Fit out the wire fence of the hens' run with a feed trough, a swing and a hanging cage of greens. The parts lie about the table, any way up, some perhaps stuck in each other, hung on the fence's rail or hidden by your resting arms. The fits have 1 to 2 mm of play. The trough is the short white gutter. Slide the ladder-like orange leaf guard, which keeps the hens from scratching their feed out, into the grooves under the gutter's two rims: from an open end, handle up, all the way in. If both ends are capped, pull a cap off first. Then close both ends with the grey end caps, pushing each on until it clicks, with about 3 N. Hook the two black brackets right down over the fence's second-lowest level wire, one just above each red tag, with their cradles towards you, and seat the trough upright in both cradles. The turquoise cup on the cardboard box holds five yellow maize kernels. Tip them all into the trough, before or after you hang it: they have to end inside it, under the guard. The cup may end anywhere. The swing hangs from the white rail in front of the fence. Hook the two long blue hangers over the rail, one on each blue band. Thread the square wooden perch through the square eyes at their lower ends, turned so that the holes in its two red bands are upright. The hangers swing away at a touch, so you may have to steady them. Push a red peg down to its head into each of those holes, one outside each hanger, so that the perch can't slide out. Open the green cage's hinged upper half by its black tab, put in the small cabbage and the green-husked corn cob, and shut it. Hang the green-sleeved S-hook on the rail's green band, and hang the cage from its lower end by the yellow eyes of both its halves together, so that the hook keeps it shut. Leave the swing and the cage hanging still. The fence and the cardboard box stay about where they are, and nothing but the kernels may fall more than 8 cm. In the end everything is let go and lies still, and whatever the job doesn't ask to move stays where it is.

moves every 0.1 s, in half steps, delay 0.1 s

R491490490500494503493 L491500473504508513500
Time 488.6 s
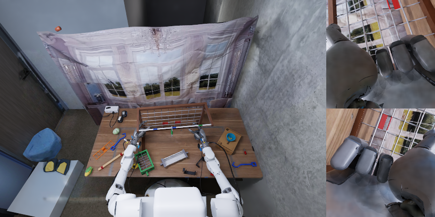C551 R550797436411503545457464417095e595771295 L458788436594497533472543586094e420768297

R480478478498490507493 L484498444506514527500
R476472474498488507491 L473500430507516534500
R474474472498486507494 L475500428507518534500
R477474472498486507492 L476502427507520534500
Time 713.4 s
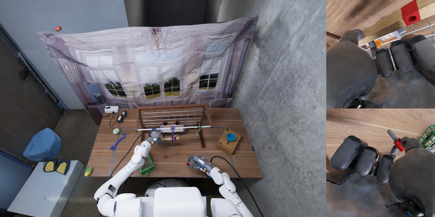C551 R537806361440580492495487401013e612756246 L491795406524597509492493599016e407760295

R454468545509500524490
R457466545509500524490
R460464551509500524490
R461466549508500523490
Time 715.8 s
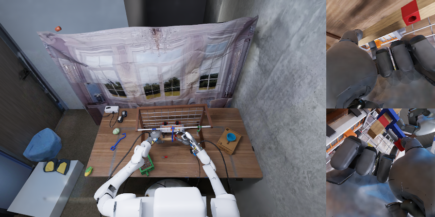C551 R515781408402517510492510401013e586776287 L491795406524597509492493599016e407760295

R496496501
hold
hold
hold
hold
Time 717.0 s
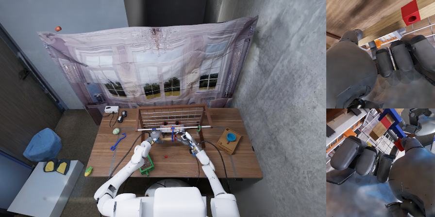C551 R515782408402515511491512401013e584776289 L491795406524597509492493599016e407760295

R500512500
R499514501
R500518500
R500516500
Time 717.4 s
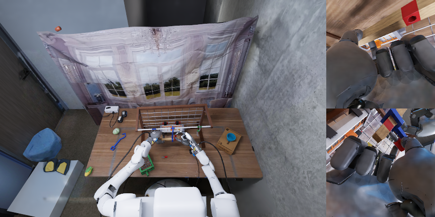C551 R515784409402514511491513401013e583776290 L491795406524597509492493599016e407760295

R500514500
R500516500
R500516500
R500516500
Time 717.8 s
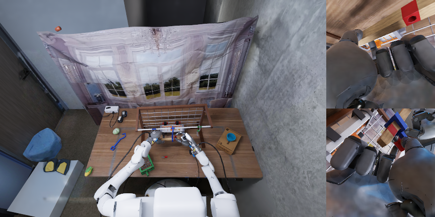C551 R515786408402514511491513401013e583776292 L491795406524597509492493599016e407760295

R500516500
R500514500
R500510500
R500504500
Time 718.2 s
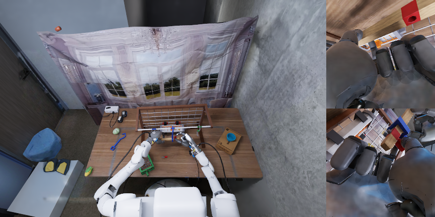C551 R515789409402514511491513401013e582776293 L491795406524597509492493599016e407760295

hold
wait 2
R500502500501500499517
R500502500501500499517
R500502500500500500512
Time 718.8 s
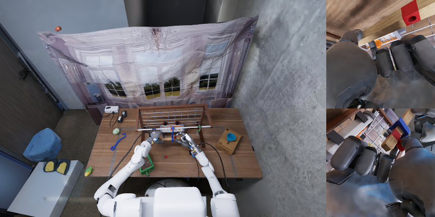C551 R515789409402515511491513401018e582776293 L491795406524597509491493599016e407760295

hold
hold
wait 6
R507500502495490494505
R513500505488480487505
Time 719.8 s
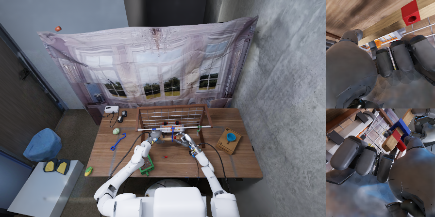C551 R515790408402516509492512401025e583776294 L491795407524597509491493599016e407760295

R517502509488478484506
R514504509489480485500
R508506506492488491500
R507508505496496496500
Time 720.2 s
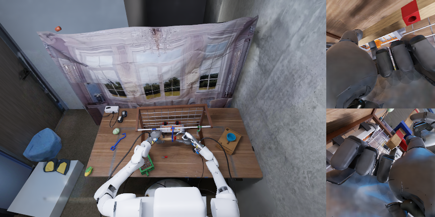C551 R518791409403524494507504400031e588773298 L491795406524597509491493599016e407760295

R501514499
R503518500
R503518500
R501516499
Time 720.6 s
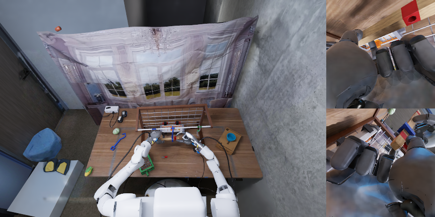C551 R518793410404525493508502400031e588772300 L491795406524597509491493599016e407760295

R501510499
R499504499
R499502499500500500468
R499502499500498500468
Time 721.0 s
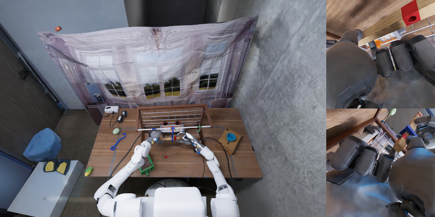C551 R519794410404525493508502400024e588772300 L491795407524597509491493599016e407760295

R500502500499500499486
R500502500499500499486
R500502497500500500486
hold
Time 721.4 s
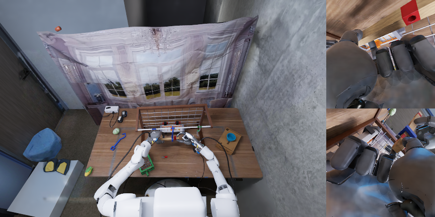C551 R519794410404526493508502400016e588772300 L491795407524597509491493599016e407760295

hold
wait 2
L500500500500502500521
L500500500500502500521
L500500500500500500514
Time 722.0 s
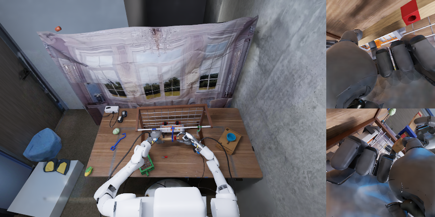C551 R519794410404525493508502400016e588772300 L491795406524597509492493599024e407760295

L497500503
hold
hold
hold
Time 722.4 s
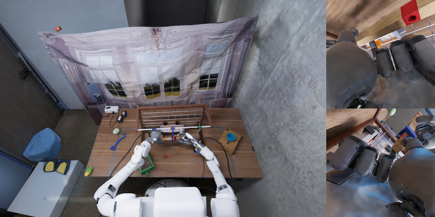C551 R518794410404525493508502400016e588772300 L491795406524597509492493599031e406760295

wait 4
L479484498
L459468497
L441462495503496500500
L438464489504490499500
L437474473507480493500
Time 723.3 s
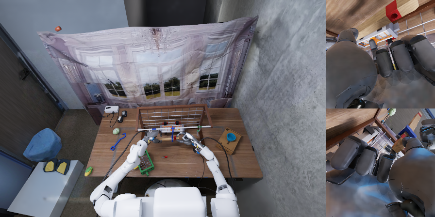C551 R518794410404525493508502400016e588772300 L484789406525596510490492599031e402757291

L437480461512470489500
L459498464506478492500
L459504464503482494500
R500502500499502501490 L442496466507478493500
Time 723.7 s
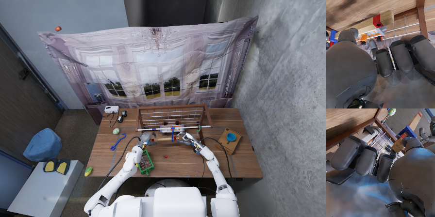C551 R518794410404525493508502400016e588772300 L474785400529594520474487596031e399756278

L441496465506476495500
L436506469501480499500
L432504476500482500500
L423506481500480500500
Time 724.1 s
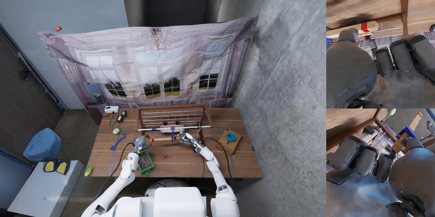C551 R518794409403525493507502400016e588772300 L462784395527592528461484590031e398755267

L447504486500488500500
R501502499 L448508494493490504500
R501502499500500503490 L435510503488490508500
L425508510488490508500
